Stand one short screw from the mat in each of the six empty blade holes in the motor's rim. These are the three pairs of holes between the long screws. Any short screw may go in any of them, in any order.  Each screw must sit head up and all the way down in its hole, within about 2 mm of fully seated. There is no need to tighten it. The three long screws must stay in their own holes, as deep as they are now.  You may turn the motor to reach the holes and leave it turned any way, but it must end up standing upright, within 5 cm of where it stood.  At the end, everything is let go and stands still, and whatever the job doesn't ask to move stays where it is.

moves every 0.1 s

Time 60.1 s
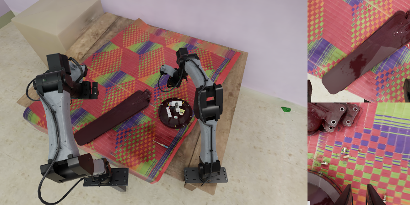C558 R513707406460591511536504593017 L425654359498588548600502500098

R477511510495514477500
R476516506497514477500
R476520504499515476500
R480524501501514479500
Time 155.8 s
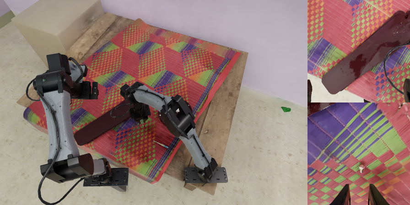C558 R477724357503599485597501526021 L425654359498588548600502500098

R503520500496503499500
R503517500496503499500
R504514499496503499500
R504514499496503499500
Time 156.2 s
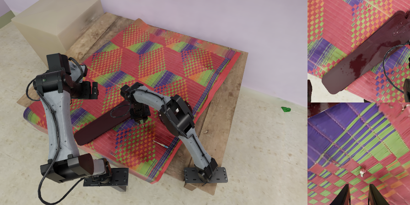C558 R476725357503599485597501525021 L425654359498588548600502500098

R504513499497502499500
R504513499497502499500
R504513499497502499500
R504513499497502499500
R504513499496502499500
R505512497496502499500
R504509497497502499500
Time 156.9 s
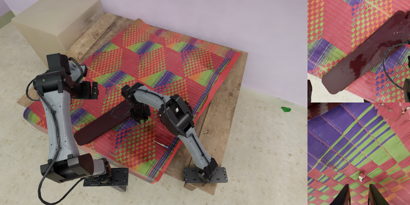C558 R477727358503599484597501524021 L425654359498588548600502500098

R503506497
R503505497
R503505497
R503505497
R503505497
R503505497
R502504498
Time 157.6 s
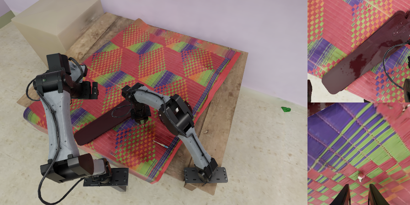C558 R477728357503598483597501523021 L425654359498588548600502500098

R502503498
R502503498
R502503498
R501503499
R501503499
R501502499
R501502499
R501502499
R502505499
R502508499
R502509499
R502509499
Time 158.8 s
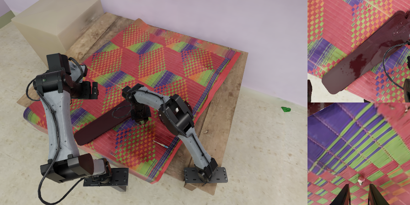C558 R477729357502599483597502523021 L425654359498588548600502500098

R503510499
R503511498
R503511498
R502510498
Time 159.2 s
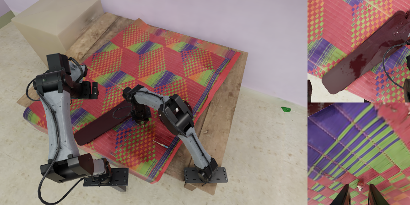C558 R477731357502599483597502523021 L425654359498588548600502500098

R502510498
R502509498
R502508498
R502506498
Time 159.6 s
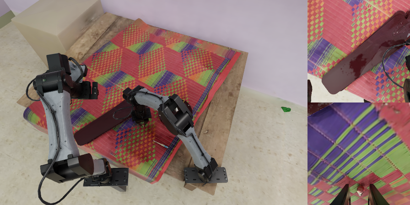C558 R477732357502599483597502523021 L425654359498588548600502500098

R502505498
R502504499
R502504499
R502504499
R502504499
R502504499
R501504498
R501504498
R501504499
R501503499
R501503499
R501502499
R501502499
R501502499
R501502499
R501502499
R501502499
R501502499
hold
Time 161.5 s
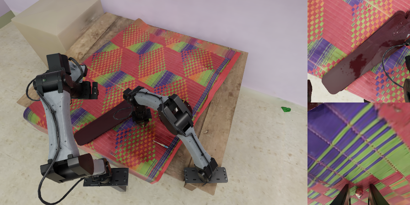C558 R478733357503598482597501523021 L425654359498588548600502500098

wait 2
R500500500500499500495
R500500500500499500495
R499500500500499500490
R499500500500499500491
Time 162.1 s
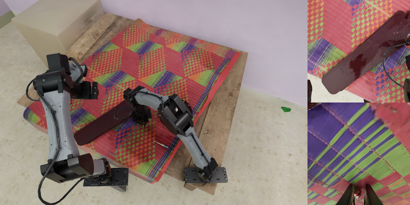C558 R478733357503598482598501522014 L425654359498588548600502500098

R498500500500499500493
R498500500500499500495
R497500499500499500495
R497500499500499500495
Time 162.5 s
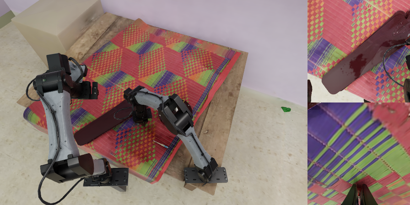C558 R478733357503598482598501522006 L425654359498588548600502500098

R497500499500499500495
R497500499500499500505
R497500499
R497500500
R498500500
R498500501
R498500501
R498500501
R498500501
R498500501
R498500501
R498500501
R498500501
R498500501
R498500501
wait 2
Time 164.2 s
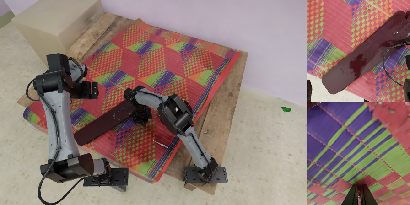C558 R478733357504598481598500522007 L425654359498588548600502500098

hold
R496483504505500504500
R493466508509500507500
R493459512516499508500
R496452514523499508500
R503455512528499505500
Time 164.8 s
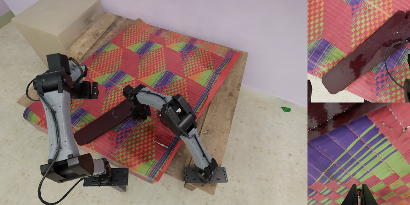C558 R475727362495600495597506523007 L425654359498588548600502500098

R509463509529500501500
R515472508528502499500
R519476509528504498500
R522475510528506498500
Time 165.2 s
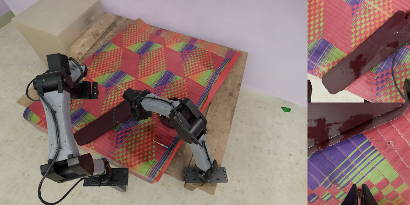C558 R476723365491598519596503526007 L425654359498588548600502500098

R523473509529507498500
R526472508529508498500
R528472506529509498500
R532471503529510498500
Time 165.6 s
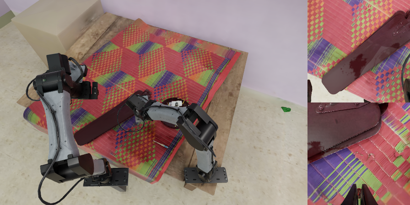C558 R481720368492587548598497522007 L425654359498588548600502500098

R534470501530510498500
R538468497530511499500
R542466494529511500500
R544471490529512500500
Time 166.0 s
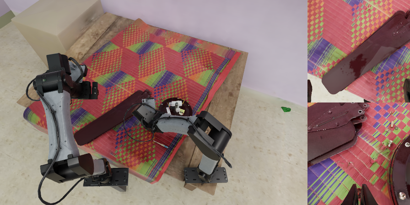C558 R489714368494570571599494514007 L425654359498588548600502500098

R543477490528513500500
R535484491520511498500
R532490491517511497500
R526490492517510500500
